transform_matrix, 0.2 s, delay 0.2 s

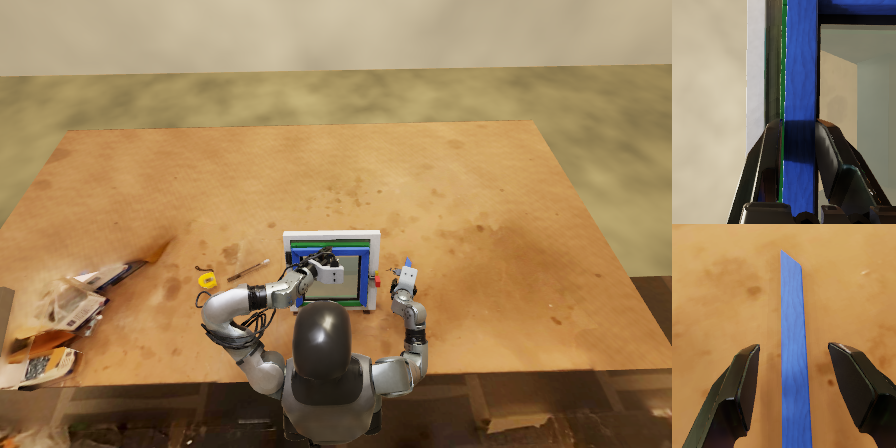R 324 -257 37, 69 -26 -68, -34 -94 1, 49. L 331 2 251, 74 -49 -45, -52 0 -85, 22. Camera -81 -14 1034, 55 0 -84, 0 -100 0
right matrix: 0.641 -0.342 0.687 0.324 -0.226 -0.940 -0.257 -0.257 0.734 0.009 -0.679 0.037; gripper: 0.049
left matrix: -0.420 -0.520 0.743 0.331 -0.870 -0.001 -0.493 0.002 0.257 -0.854 -0.452 0.251; gripper: 0.022

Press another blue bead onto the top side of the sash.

right matrix: 0.632 -0.348 0.692 0.325 -0.228 -0.937 -0.264 -0.260 0.741 0.009 -0.672 0.041; gripper: 0.050
left matrix: -0.380 -0.526 0.761 0.343 -0.894 -0.004 -0.449 0.012 0.239 -0.850 -0.469 0.244; gripper: 0.000
